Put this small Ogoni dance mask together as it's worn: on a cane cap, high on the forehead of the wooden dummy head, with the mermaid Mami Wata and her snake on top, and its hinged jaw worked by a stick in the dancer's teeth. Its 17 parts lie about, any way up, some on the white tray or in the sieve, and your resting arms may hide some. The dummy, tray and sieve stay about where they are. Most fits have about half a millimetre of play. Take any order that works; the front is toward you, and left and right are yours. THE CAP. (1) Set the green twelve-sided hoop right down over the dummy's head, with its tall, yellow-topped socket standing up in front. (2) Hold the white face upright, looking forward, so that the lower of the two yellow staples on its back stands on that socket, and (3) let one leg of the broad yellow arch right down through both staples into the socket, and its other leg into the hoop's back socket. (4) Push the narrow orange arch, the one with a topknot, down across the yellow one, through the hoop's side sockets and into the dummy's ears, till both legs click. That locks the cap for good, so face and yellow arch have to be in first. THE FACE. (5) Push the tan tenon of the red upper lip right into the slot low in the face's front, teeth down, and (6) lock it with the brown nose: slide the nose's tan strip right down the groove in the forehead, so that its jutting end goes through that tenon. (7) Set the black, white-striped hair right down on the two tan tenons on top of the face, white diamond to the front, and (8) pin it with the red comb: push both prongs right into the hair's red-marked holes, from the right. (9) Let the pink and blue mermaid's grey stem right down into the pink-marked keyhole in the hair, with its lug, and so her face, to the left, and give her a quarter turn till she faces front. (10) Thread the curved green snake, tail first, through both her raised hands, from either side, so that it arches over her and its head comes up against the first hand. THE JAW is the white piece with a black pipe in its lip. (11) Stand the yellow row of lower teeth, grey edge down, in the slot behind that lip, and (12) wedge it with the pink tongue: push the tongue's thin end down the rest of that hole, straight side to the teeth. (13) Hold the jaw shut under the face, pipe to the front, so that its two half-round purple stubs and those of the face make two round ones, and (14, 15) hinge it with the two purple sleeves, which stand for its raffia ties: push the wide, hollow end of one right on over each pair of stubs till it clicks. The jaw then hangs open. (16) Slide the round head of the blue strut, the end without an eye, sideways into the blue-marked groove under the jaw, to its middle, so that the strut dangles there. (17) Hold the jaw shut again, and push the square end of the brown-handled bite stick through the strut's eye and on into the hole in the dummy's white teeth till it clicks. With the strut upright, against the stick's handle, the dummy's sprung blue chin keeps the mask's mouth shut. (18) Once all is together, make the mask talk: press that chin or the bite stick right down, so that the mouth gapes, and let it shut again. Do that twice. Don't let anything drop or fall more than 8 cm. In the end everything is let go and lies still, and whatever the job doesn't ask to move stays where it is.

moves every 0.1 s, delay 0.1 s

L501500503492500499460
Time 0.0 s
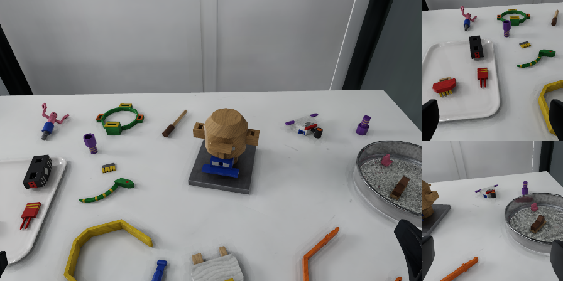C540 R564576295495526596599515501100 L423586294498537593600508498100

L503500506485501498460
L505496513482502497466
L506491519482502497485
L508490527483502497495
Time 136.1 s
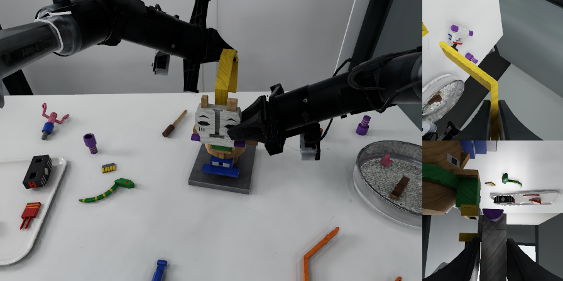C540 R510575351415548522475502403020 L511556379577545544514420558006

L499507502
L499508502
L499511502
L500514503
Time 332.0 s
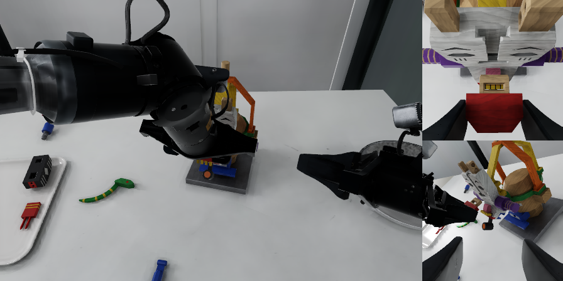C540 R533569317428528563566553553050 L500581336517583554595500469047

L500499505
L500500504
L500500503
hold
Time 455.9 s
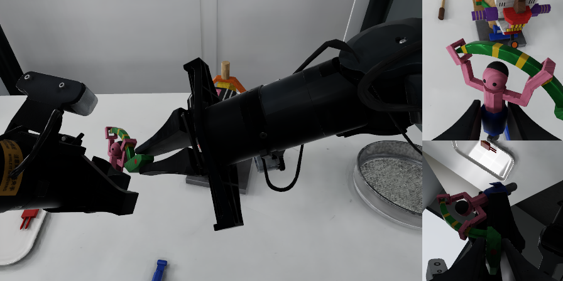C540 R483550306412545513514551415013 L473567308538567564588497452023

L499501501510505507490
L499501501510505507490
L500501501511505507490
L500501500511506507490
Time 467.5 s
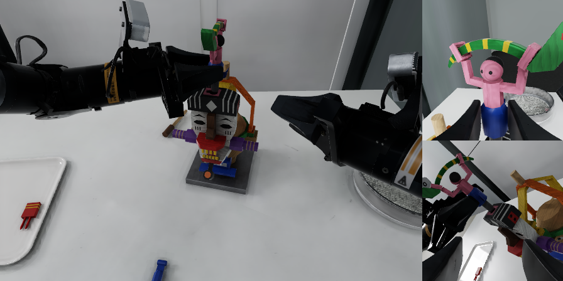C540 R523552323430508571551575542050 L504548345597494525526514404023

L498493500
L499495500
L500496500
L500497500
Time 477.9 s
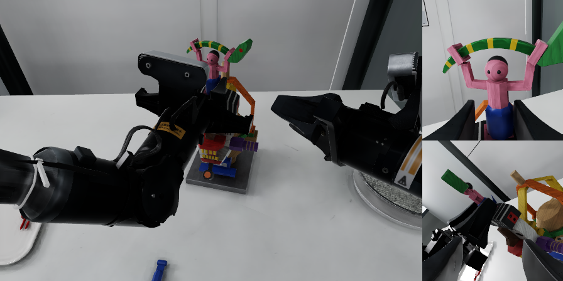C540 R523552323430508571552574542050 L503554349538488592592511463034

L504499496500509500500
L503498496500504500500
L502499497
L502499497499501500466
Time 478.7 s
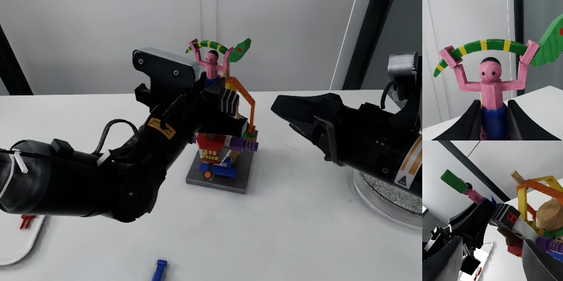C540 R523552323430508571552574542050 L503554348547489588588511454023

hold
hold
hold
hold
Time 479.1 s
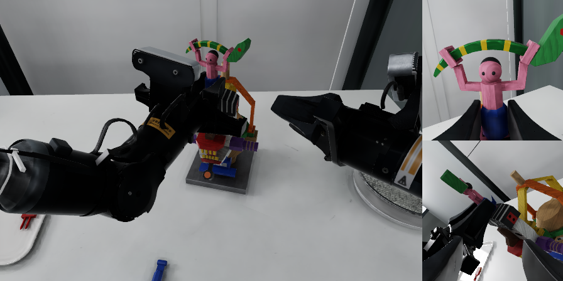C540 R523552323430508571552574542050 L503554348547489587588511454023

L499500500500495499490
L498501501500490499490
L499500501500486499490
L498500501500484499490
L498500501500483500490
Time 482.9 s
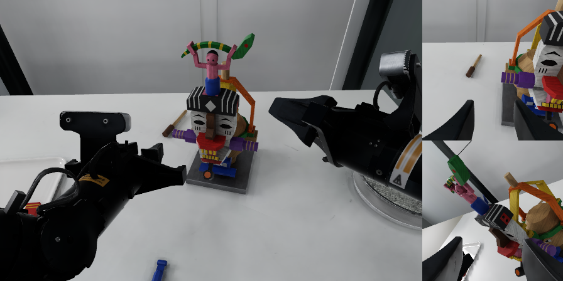C540 R522553323436513576562567541050 L476577334520528594598494481035

R504493499502507489500 L465529496485499500500
R505492499501507490500 L464529495484498500500
R505492499501506490500 L464529495484498500500
R505491498500505490500 L463528495484497500500
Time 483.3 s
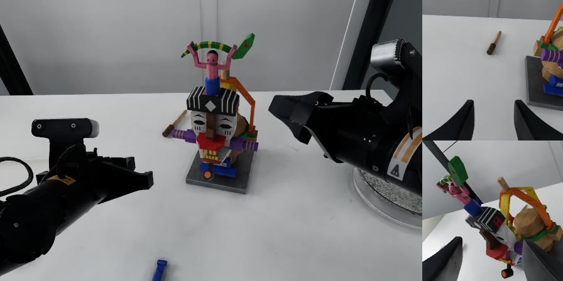C540 R523552324444519580573558537050 L463584334517542589599491486035

R505490498499504491500 L463527495484496500500
R505490498499504491500 L463526494484496500500
R506488498497504491500 L462525494483496500500
R506487497496503491500 L462524494483496500500
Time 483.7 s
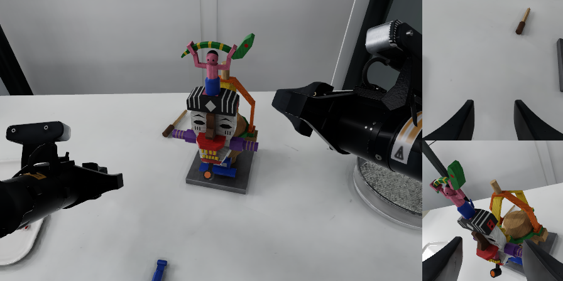C540 R524549324451527583581549533050 L448592334510557582599489496035

R507486497496503492500 L463523494483496500500
R508484496494502492500 L464520495483497500500
R509482496492501492500 L464519496482497500500
R507484495492500493500 L469517496483498500500
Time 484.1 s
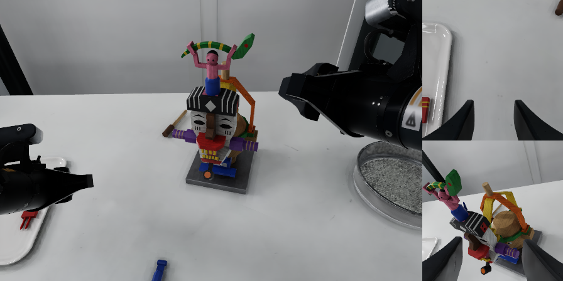C540 R525545324456535583586543527050 L436597334505568573599488504035

R508483495490499495500 L472516495482499500500
R507488496493500497500 L482512495486500501500
R507488496493499497500 L480512494485499501500
R506490497493499497500 L480512493486498501500
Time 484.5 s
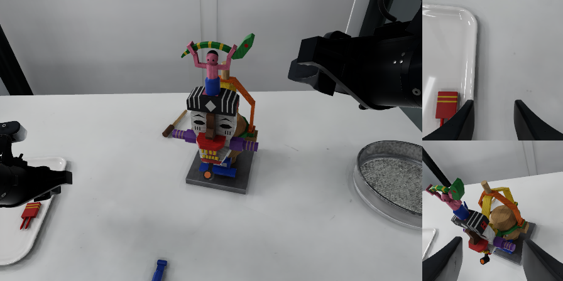C540 R527539323457545578588541524050 L427600334504578563599489507035

R507488498491498497500 L479511493485498501500
R507489499491498497500 L481510493485499501500
R506491498491498498500 L483509493486500501500
R505493498492498498500 L486508493487501501500
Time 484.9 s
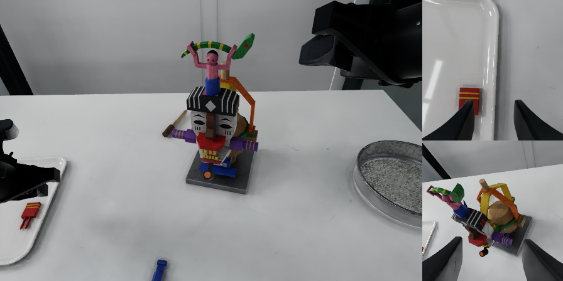C540 R529534323457553574589540522050 L420602335502585552599492510035

R504496498494498499500 L491507492490501500500
R503497499493498499500 L492506492490501501500
R503497499492497500500 L492506492489502502500
R503496499491496500500 L491505492488502502500
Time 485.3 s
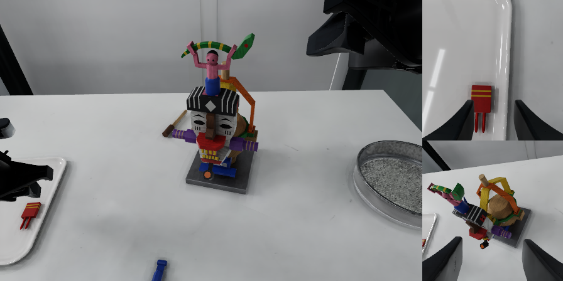C540 R531532322456558569589541521050 L417603334502589545599493510035

R503496498491496500500 L490505492487501502500
R502497498493496500500 L492505492489501501500
R501499498495498500500 L495505492492500501500
L497505492494500500500
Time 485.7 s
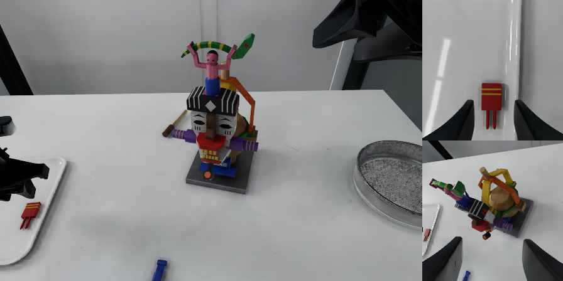C540 R532530322454564561588543521050 L414604334501593536600496508035

L498504492495500500500
L499503493496500500500
L499503493496500500500
L499503493497500500500
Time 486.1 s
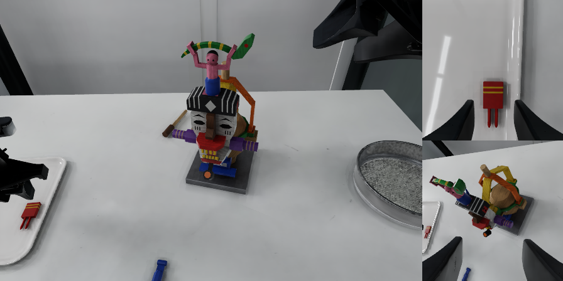C540 R532530322454565560588543521050 L414604334500594535600497507035

L499503495
L500502496
L500502497
L500502498
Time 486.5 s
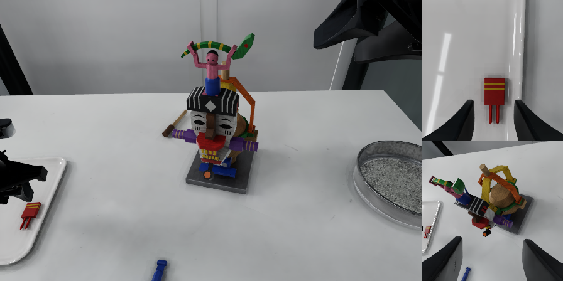C540 R532530322454565560588543521050 L414604333501594533600497507035

L500502498
hold
hold
hold
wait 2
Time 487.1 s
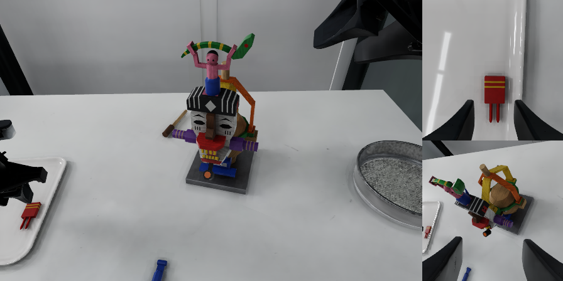C540 R532530322454565560588543521050 L414605332501595533600497508035

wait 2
L499508503500499500500
L499515505
L499515505
L499514506
L500511506
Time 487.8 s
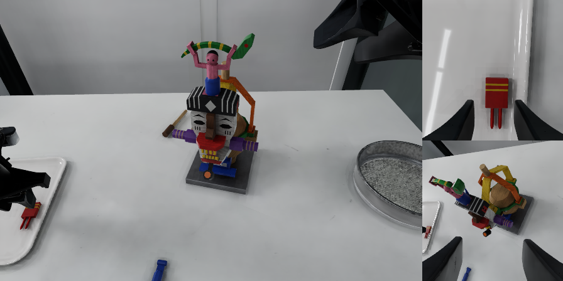C540 R532530322454565560588543521050 L414609333500595531600497509035

L500510506
L501509506
L501508506
L502508505
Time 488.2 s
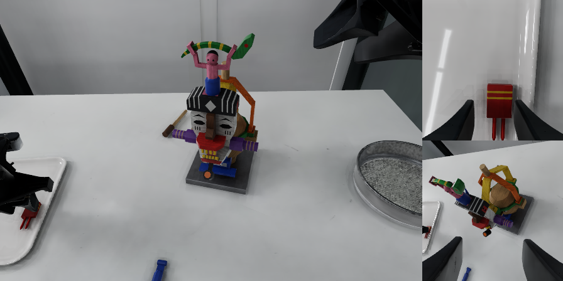C540 R532530322454565560588543521050 L413613334500595531600497509035

L502507505
L502507505
L502504504
L502503503
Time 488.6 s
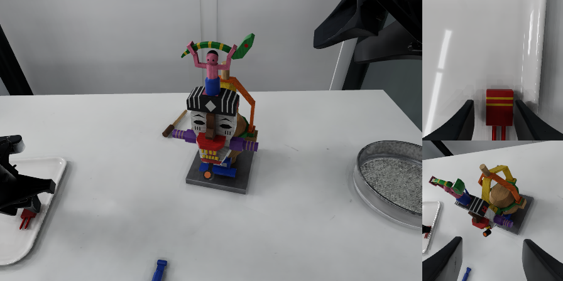C540 R532530322454565560588543521050 L413615335500595532600497509035

L503501502
L503500502
L503500502
L502499503
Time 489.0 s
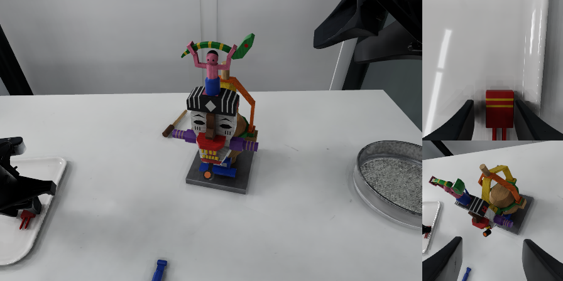C540 R532530322454565560588543521050 L413615335500595532600497509035

L502499502
L502499502
L501500501500500500465
L501500501500500500465
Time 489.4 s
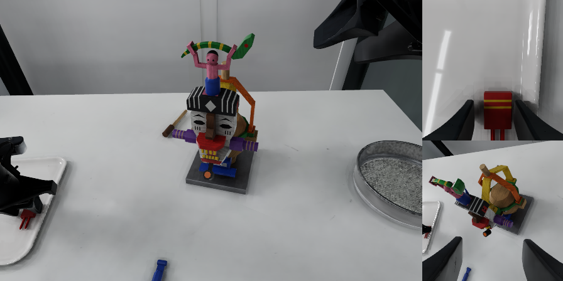C540 R532530322454565560588543521050 L413615335500595532600497509030

L500499501500500500476
L500500501500500500476
L500500501500500500476
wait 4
L499492497501500501490
L499484494503500501490
L502478491508504503490
L505478489512509505490
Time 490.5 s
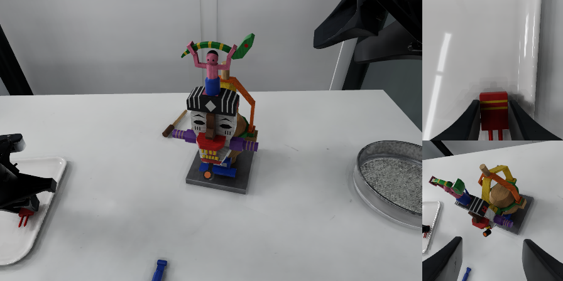C540 R532530322454565560588543521050 L413613335500594535600497509025

L510480489515513507490
L513480491517515508490
L517479493517515508490
L519479493517515509490
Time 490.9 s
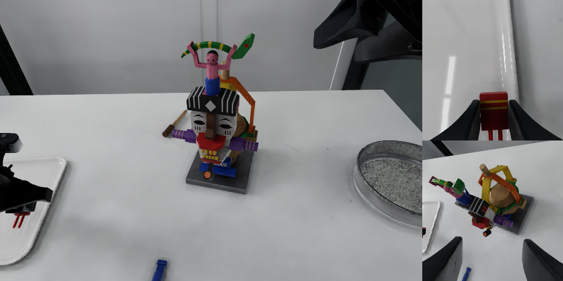C540 R532530322454565560588543521050 L417607331499588548600504494025

L522480494516515509490
L523481493516515509490
L526481494516516509490
L528481493516518507490
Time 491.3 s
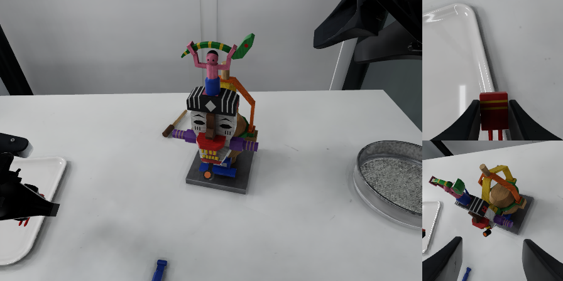C540 R532530322454565560588543521050 L425601328502577564595517476025

L520486496512511506490
L522486496512511507490
L527484495513513509490
L533481493515516510490
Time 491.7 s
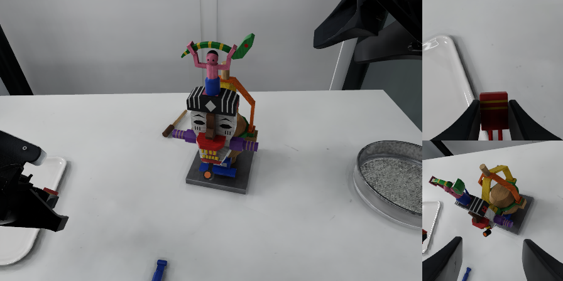C540 R532530322454565560588543521050 L435597326511568572589527462025

L533481493516517510490
L535481494515518509490
L538481494515519509490
L525485496511513506490
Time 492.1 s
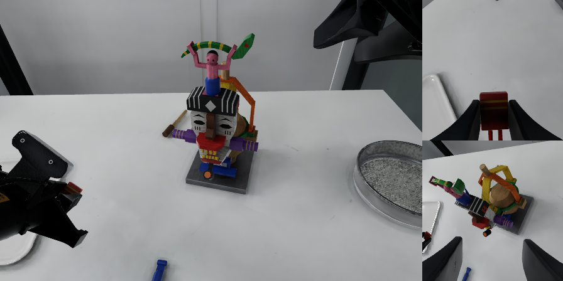C540 R532530322454565560588543521050 L445593325519559578577540451025

L525486496511512506490
L529485496512512505490
L525487496510511505490
L526488497510511505490
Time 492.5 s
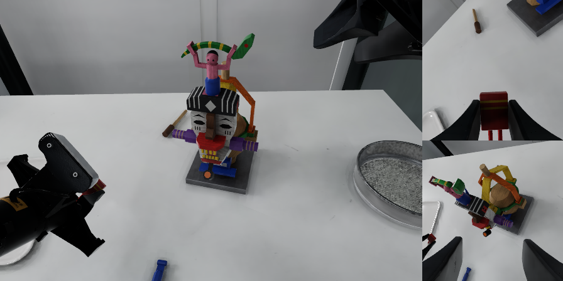C540 R532530322454565560588543521050 L456589323529551581565552444025

L531488498510512506490
L529488498509511505490
L532485500511511505490
L535484501512511505490
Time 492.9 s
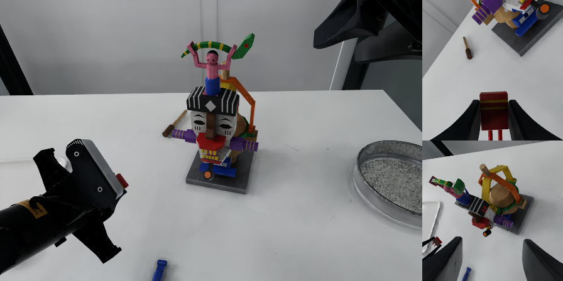C540 R532530322454565560588543521050 L467586322538545581551562441024

L535484502512511505490
L536483503512510505490
L538482503512510505490
L541482503513510505490
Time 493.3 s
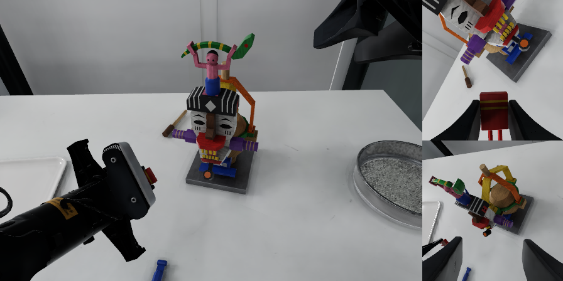C540 R532530322454565560588543521050 L479582322547538580538572442024

L541482504513508505490
L541482505514507505490
L540481506514507505490
L528485505510505503490
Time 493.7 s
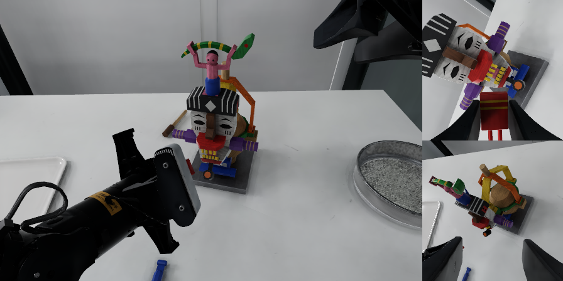C540 R532530322454565560588543521050 L492579323552532579528581448024

L528485505511504503490
L533484507512504503490
L539482508514504504490
L529485507511503503490
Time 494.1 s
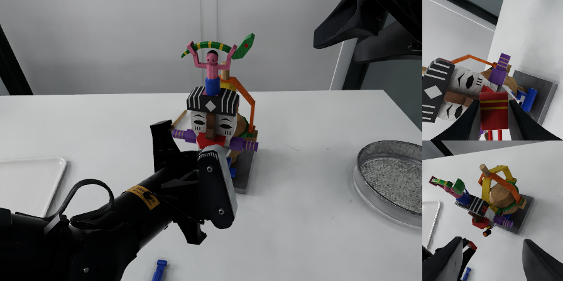C540 R532530322454565560588543521050 L503576325556526578520588457024

L528484508512502503490
L531484511514502504490
L537481512516502504490
L525484509512501503490
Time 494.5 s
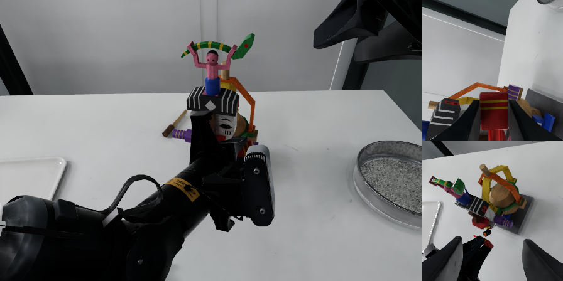C540 R532530322454565560588543521050 L516573329559518579513594470024

L523484511513499504490
L523484514514498505490
L524483516515498505490
L517484517516497506490
